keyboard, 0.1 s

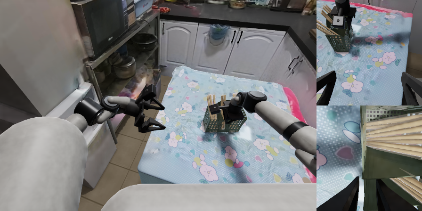R 345 610 494, 0 100 7, 0 -7 100, 22. L 14 436 368, 89 45 0, 0 0 -100, 89. Base. Camera 717, 0 71 70, 100 0 0

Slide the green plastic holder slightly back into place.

R> x11
